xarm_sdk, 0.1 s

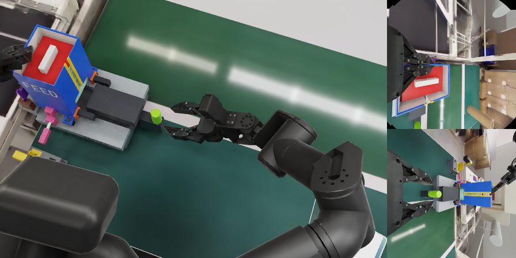R 418 -26 147, 1 86 -50, 100 0 1, 51. L 416 347 279, 70 2 -71, 2 -100 -1, 4. Camera 51 -217 1200, 32 11 -94, 34 -94 0
right.set_servo_cartesian([418.0, -26.3, 147.5, 178.9, -59.7, 91.0])
right.set_gripper_position(404)
left.set_servo_cartesian([416.2, 346.9, 279.2, -179.3, -44.6, 0.3])
left.set_gripper_position(29)

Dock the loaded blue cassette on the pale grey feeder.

right.set_servo_cartesian([417.9, -26.2, 147.6, 178.8, -59.7, 90.9])
left.set_servo_cartesian([412.3, 345.9, 266.0, -179.2, -43.7, 0.1])
left.set_gripper_position(0)
